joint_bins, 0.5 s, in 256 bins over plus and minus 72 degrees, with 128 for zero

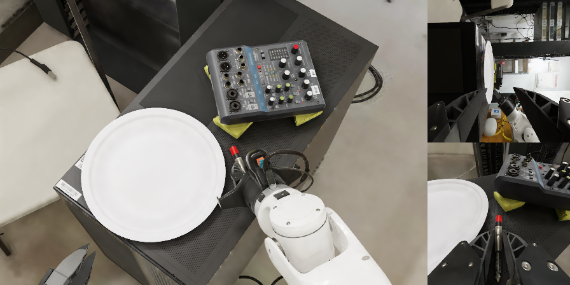R joints -94 -82 73 -84 9 27 -6, 466 -114 7, 75 14 -64, 20 -98 2, 12. L joints 104 -67 -81 -63 -83 32 -53, 348 171 58, 75 -66 -1, 1 -1 100, 50. Camera 111 16 902, 42 -9 -90, -21 -98 0

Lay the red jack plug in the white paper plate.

126 129 129 117 129 136 128 0 128 128 128 128 128 128 128 160
